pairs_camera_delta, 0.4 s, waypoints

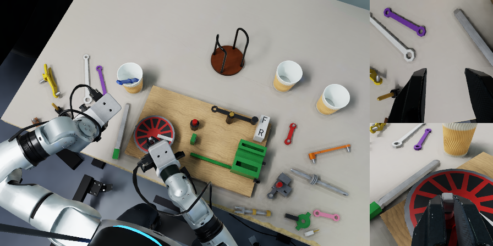R -88 47 903, -48 -69 55, 87 -47 16, 9. L -218 -19 880, 6 -27 96, 65 74 17, 34. Camera 944, 0 -33 -94

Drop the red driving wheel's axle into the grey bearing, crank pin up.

R: position x=+0 y=-1 z=-2 rotation rx=-0.6 ry=+0.3 rz=-0.1 grip=-9 | L: position x=+0 y=+0 z=+0 rotation rx=+0.5 ry=-0.6 rz=+0.0 grip=+1
